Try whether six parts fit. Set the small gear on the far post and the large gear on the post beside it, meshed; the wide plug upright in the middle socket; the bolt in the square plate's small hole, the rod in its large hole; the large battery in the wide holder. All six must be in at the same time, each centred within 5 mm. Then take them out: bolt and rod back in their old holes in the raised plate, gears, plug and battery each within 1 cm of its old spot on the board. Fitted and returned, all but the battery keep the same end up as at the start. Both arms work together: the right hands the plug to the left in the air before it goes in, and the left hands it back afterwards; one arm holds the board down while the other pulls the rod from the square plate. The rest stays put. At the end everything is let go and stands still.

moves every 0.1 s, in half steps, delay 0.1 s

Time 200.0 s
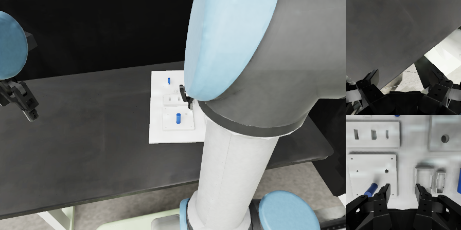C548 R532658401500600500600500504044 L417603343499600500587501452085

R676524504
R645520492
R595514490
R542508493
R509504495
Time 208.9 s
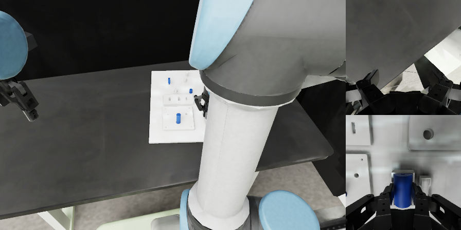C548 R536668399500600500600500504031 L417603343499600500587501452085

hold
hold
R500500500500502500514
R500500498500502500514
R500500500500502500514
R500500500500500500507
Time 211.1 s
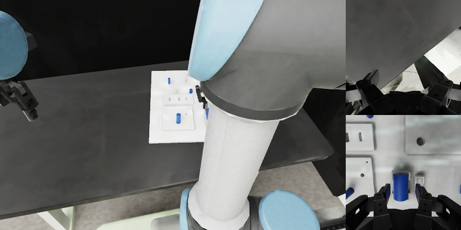C548 R538660406500600500600500504044 L417603343499600500587501452085

R592510688
R596522677
R572522624
R537514557
R512506514
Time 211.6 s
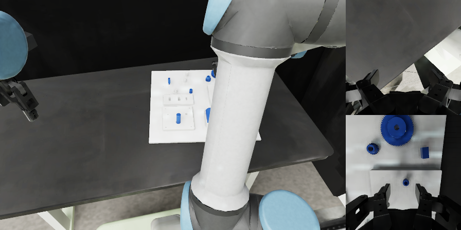C548 R555662438500600500600500504044 L417603343499600500587501452085

R502504498
R502504498
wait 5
R500510500
R500524500
R500530500
R500520498
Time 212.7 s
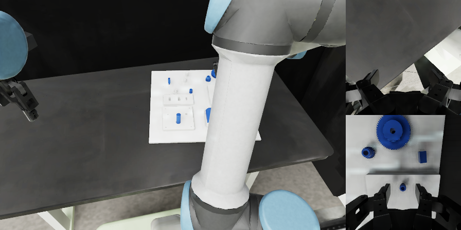C548 R555666439500600500600500504044 L417603343499600500587501452085

R500508498
hold
hold
hold
R500500500500500500460
R500498500500500500460
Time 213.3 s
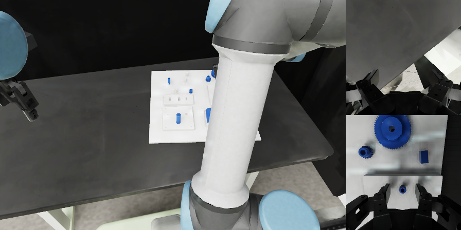C548 R555667438500600500600500504033 L417603343499600500587501452085

R500498500500500500460
R500498500500500500475
R500498502500500500489
R500498502500500500489
R500490502500500500489
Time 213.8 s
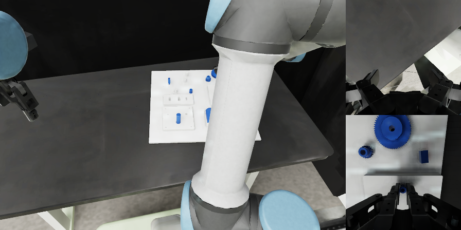C548 R555667438500600500600500504011 L417603343499600500587501452085

R500484502
R500478502
R500478502
R490464496
R484454489
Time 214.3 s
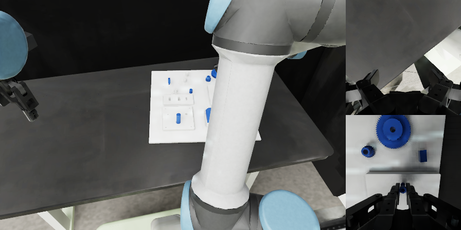C548 R555663438500600499600500503011 L417603343499600500587501452085

R486462489
R492482497
R496496501
R496498501
R496498501
R498498502
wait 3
R441502468
R323510385
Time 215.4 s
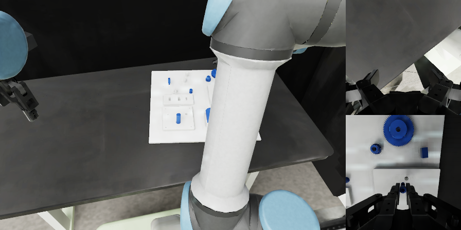C548 R552659436500600500600500503011 L417603343499600500587501452085

R237520295
R312516340
R389514380
R463506455
R470506462
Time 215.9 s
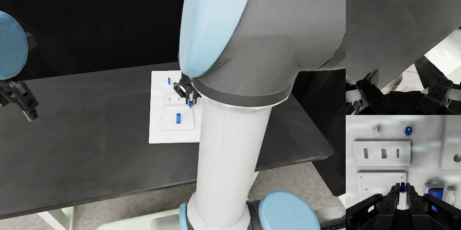C548 R514662404500600500600500504011 L417603343499600500587501452085

hold
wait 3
R500504498
R501504496
R501506496
R501504496
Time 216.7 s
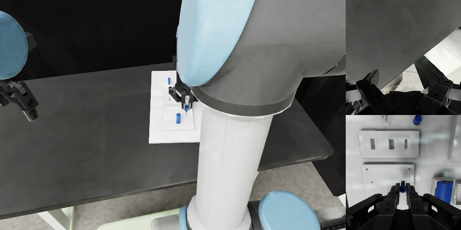C548 R514662404500600500600500504011 L417603343499600500587501452085

R500504498
R500506498
R500506500
R502506500
R502506500
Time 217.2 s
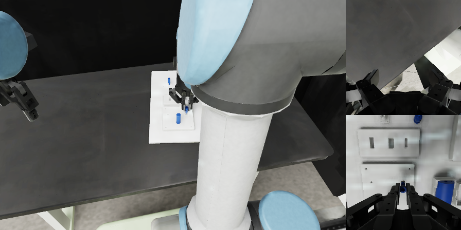C548 R514663404500600500600500504011 L417603343499600500587501452085

R500506500
R500506500
R500506498
R500506498
R500504498
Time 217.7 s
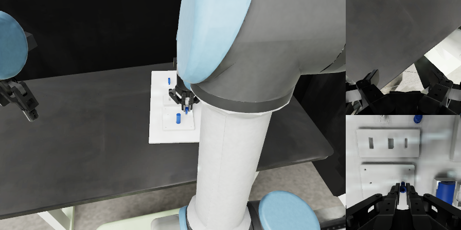C548 R514664404500600500600500504011 L417603343499600500587501452085

hold
R500504500
hold
hold
hold
R500502500
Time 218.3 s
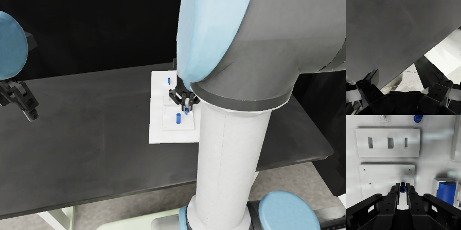C548 R514665404500600500600500504011 L417603343499600500587501452085

R500504500
R500504500
hold
R500504500
R500506500
R500506500
R500506500
R500506500
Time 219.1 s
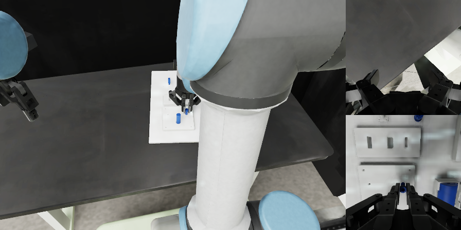C548 R514666404500600500600500504011 L417603343499600500587501452085

R500506500
R500504500
R500504500
hold
hold
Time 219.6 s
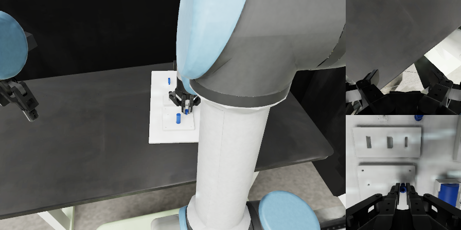C548 R514667404500600500600500504011 L417603343499600500587501452085

hold
hold
R500500500500500500519
R500500500500500500519
R500500500500500500519
R500500500500500500508
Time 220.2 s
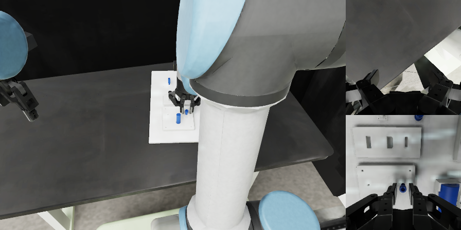C548 R514667404500600500600500504030 L417603343499600500587501452085

R500488500
R500478500
R503466507
R506464515
R506474515
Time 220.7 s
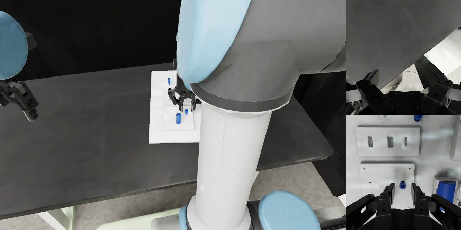C548 R514663404500600499600500504030 L417603343499600500587501452085

R505486509
R501494504
R501494504
R501494504
R501494504
R500496502
hold
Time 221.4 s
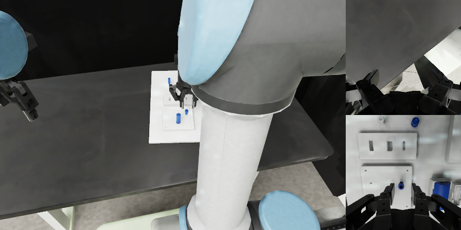C548 R515661405500600500600500504030 L417603343499600500587501452085

hold
R508498526
R528498586
R558500658
R588510708
R607520715
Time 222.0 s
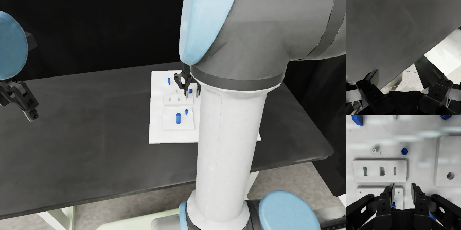C548 R523661429500600500600500504030 L417603343499600500587501452085

R609528685
R581526621
R540518553
R510508512
R500504498
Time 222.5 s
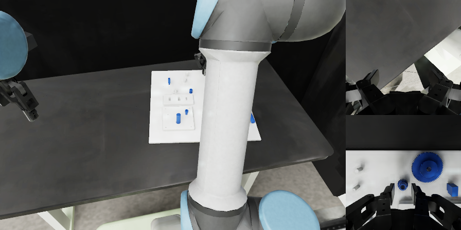C548 R538664454500600500600500504030 L417603343499600500587501452085

R500504498
R500504500
R500504500
R500504500
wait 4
R500508498
R501522496
R501528496
R500520498
R500508498
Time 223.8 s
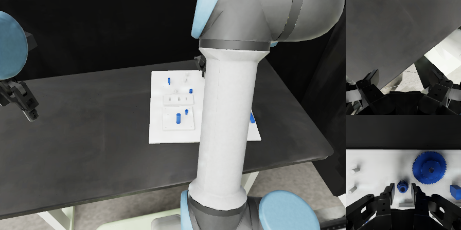C548 R538668454500600500600500504030 L417603343499600500587501452085

hold
hold
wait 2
R500500500500500500470
R500500500500500500470
R500500500500500500473
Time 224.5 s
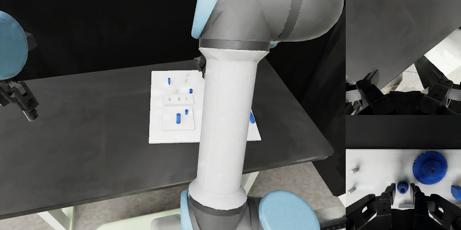C548 R538668454500600500600500504014 L417603343499600500587501452085

R500498500500500500487
R500494500500500500486
R500488500500500500486
R491462505
R483438507
R476422510
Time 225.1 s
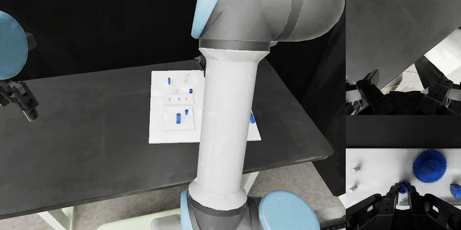C548 R537664454500600499600500503014 L417603343499600500587501452085

R474420510
R482446509
R491470507
R495492503
R496492501
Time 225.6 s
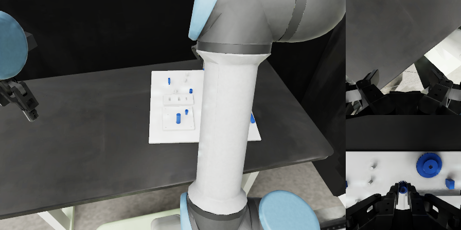C548 R535655455500600499600500503014 L417603343499600500587501452085

R496492501
R498492502
R498496502
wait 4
R463516516
R394550539
R364566546
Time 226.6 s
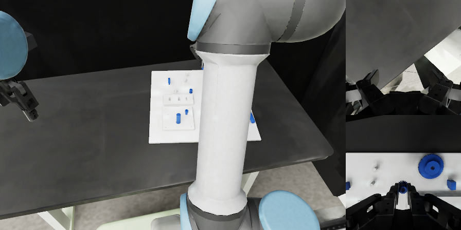C548 R528657458500600500600500504014 L417603343499600500587501452085

R410548527
R472518507
R500506500
R502506500
R502506498
R502506498
R502504498
R502504500
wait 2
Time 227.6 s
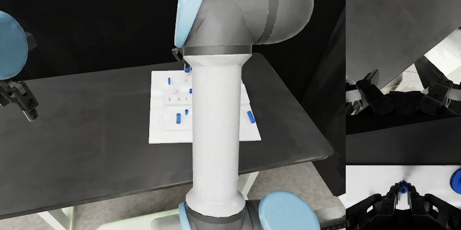C548 R516663461500600500600500504014 L417603343499600500587501452085

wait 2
R500504498
R500508498
R500508498
R500506498
R500504498
